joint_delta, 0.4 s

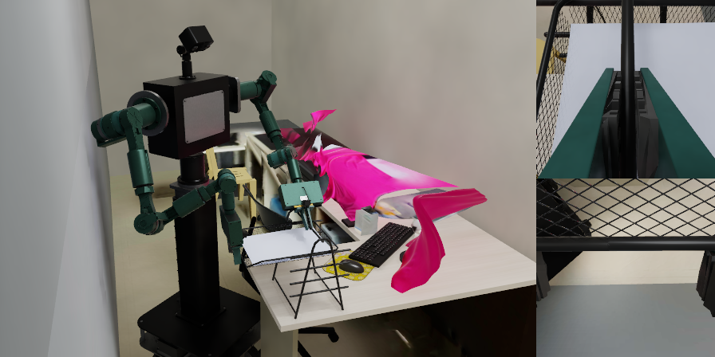R joints -69 70 69 -109 31 115 -5, 361 -253 216, 5 7 -100, 77 -64 0, 80. L joints 39 101 -38 -62 -11 63 -32, 535 -39 290, 55 -44 -71, -63 -78 0, 7. Camera 1326 -1482 1070, -52 78 -34, 83 56 0

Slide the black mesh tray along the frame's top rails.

R543542482574470481488500 L500500500500500500500493
